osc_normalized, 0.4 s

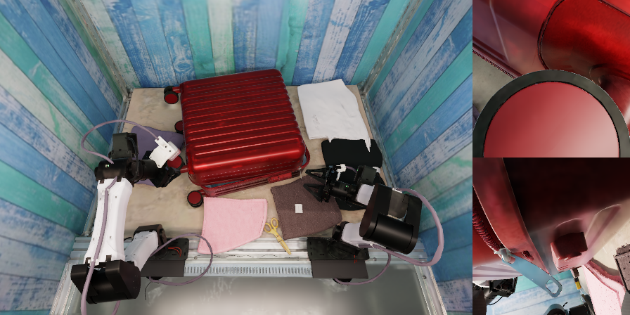R 222 -217 100, 44 88 -17, -28 -4 -96, 72. L 221 243 198, 45 -46 -76, -72 -69 0, 57. Camera -170 18 947, 50 2 -87, 0 -100 -2

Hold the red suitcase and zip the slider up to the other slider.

[0.009, 0.015, -0.004, 0.005, 0.004, -0.005, -0.59, -0.003, 0.002, -0.001, 0.000, 0.000, 0.000, 0.40]
